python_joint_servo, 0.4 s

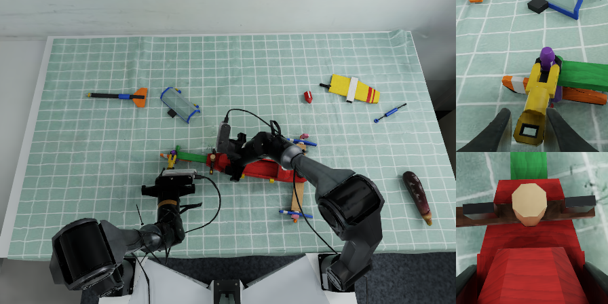R joints 33 110 -66 38 33 -76, 309 -2 45, 9 48 -87, 98 -18 0, 58. L joints -61 97 -22 -81 -56 29, 274 167 64, 85 12 -51, 5 -99 -15, 19. Camera 6 0 928, 36 -1 -93, -2 -100 0
right.servo_j([0.575, 1.928, -1.149, 0.671, 0.584, -1.327])
right.gripper.move(0.058)
left.servo_j([-1.071, 1.690, -0.380, -1.419, -0.976, 0.512])
left.gripper.move(0.019)

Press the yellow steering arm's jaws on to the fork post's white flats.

right.gripper.move(0.045)
left.servo_j([-1.072, 1.710, -0.381, -1.419, -0.978, 0.499])
left.gripper.move(0.013)
